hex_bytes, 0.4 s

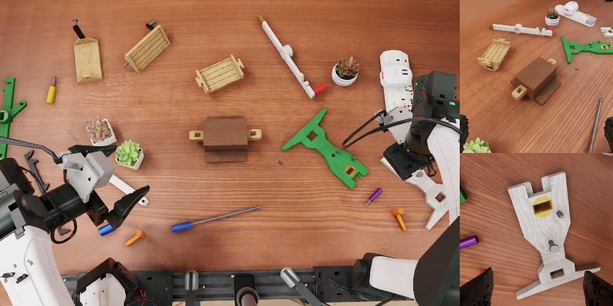R 373 778 224, 28 96 0, 84 -24 49, 61. L -187 649 170, 70 43 58, 64 0 -77, 91. Camera 880, -1 95 30, 100 1 0

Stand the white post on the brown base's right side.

7618919509976006295777F37F87FB800800800014
